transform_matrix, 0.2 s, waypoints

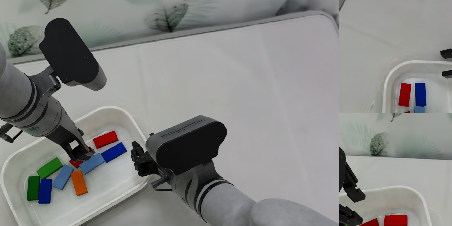R 401 39 69, 66 39 -64, 38 -91 -15, 28. L 403 142 103, 9 -19 -98, -90 -43 0, 31. Camera 139 33 747, 42 -5 -91, -13 -99 0
right matrix: 0.642 0.385 0.663 0.401 0.146 -0.911 0.387 0.039 0.752 -0.152 -0.641 0.069; gripper: 0.028
left matrix: 0.422 -0.903 0.088 0.403 -0.882 -0.431 -0.194 0.142 0.213 0.004 -0.977 0.103; gripper: 0.031

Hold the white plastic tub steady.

right matrix: 0.634 0.393 0.666 0.404 0.156 -0.908 0.388 0.040 0.757 -0.142 -0.638 0.064
left matrix: 0.423 -0.902 0.088 0.403 -0.881 -0.432 -0.194 0.142 0.213 0.004 -0.977 0.103
